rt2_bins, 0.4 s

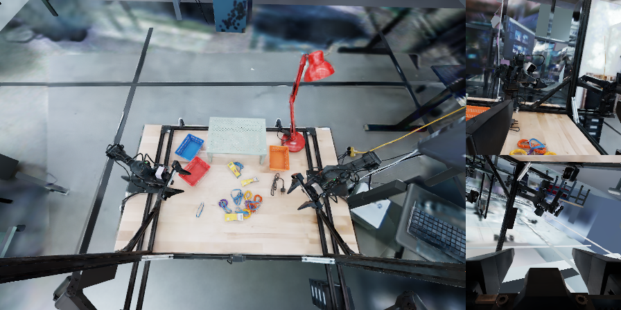R -127 -249 197, -59 81 -2, -76 -56 -32, 79. L -67 235 252, -18 -96 20, -97 21 15, 79. Camera -307 26 1043, 43 0 -90, 1 -100 0

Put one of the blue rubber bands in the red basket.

0 128 128 128 128 128 128 0 131 114 125 172 112 126 106
